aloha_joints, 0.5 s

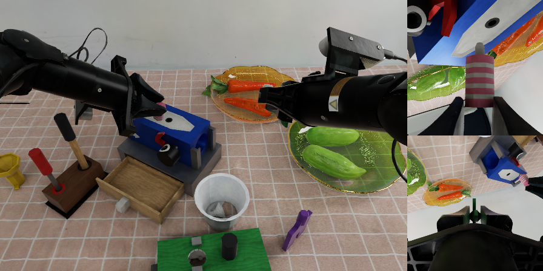R joints 31 80 -61 -13 22 42, 367 -92 237, 73 35 -59, -15 92 35, 17. L joints -5 101 -79 -55 52 -72, 422 110 195, 38 -67 -64, 92 20 34, 19. Camera 13 19 529, 70 1 -71, -1 -100 -3
[-0.085, 1.759, -1.386, -0.954, 0.905, -1.253, 0.19, 0.543, 1.397, -1.072, -0.228, 0.384, 0.731, 0.16]

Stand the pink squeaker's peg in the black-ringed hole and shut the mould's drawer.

[-0.111, 1.660, -1.411, -0.730, 1.004, -1.044, 0.03, 0.543, 1.397, -1.072, -0.228, 0.384, 0.731, 0.00]
